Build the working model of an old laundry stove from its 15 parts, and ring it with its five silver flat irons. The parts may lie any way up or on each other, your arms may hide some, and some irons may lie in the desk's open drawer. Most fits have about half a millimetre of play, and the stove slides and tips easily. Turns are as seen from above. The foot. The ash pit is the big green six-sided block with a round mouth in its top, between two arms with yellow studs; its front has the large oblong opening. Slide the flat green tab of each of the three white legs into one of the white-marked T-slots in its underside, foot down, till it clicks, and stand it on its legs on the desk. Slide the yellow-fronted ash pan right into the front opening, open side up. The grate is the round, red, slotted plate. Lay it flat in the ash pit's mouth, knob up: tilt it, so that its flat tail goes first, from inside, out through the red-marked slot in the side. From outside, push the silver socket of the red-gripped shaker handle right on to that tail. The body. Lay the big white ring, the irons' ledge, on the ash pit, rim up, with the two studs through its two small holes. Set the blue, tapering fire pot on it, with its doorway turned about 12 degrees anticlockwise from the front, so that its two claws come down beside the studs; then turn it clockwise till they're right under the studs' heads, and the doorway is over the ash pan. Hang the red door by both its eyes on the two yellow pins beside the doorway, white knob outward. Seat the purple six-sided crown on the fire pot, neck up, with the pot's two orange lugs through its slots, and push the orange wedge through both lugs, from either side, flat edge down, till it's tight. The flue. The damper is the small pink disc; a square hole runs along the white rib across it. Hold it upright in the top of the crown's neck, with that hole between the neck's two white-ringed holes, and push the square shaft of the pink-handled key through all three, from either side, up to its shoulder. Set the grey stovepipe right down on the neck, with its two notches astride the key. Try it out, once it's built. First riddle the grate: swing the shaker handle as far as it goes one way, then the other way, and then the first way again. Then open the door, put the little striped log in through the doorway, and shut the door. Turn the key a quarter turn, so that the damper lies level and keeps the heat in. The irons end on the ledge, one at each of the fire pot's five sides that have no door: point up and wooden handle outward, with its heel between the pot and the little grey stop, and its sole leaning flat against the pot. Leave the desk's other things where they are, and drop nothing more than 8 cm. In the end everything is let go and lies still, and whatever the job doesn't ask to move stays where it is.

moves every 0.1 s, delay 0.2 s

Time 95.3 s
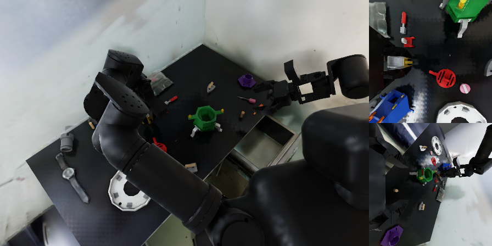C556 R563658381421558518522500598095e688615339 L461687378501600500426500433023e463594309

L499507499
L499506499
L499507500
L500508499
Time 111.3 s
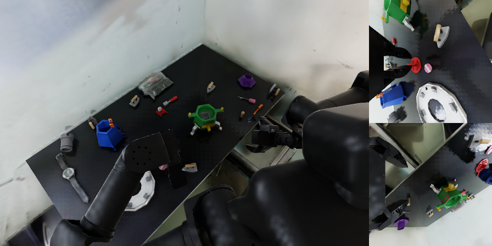C556 R564689364455572553506443582095e661623356 L477682342481588544407499462021e451633245

L495504500
L496504499501500500500
L496504499
L498502499
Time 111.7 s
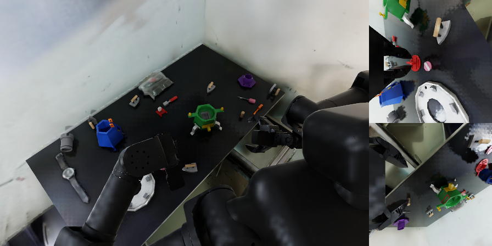C556 R564689364455572553506443582095e661623356 L475683342481587546408500462021e452636243

hold
hold
hold
hold
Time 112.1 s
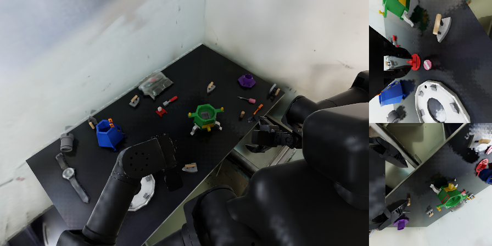C556 R564689364455572553506443582095e661623356 L474684342481586546408500462021e453637242

L499505502501499500500
L498509504
L499510504
L499505502
L499504502
L499505504
